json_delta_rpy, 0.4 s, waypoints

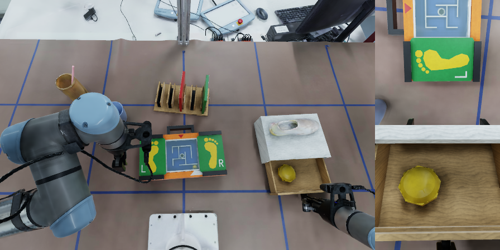R 168 -477 52, 29 1 -96, 4 -100 0, 13. L 334 193 196, -1 11 -99, -100 -5 0, 88. Camera 191 -3 820, 35 -2 -94, -2 -100 2

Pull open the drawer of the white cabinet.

{"right": {"position": {"x": -16.8, "y": -1.1, "z": 1.0}, "rotation": {"roll": -0.1, "pitch": 0.1, "yaw": 0.0}, "grip": 0.00}, "left": {"position": {"x": 0.1, "y": 0.1, "z": -0.1}, "rotation": {"roll": -0.1, "pitch": 0.0, "yaw": 0.0}}}
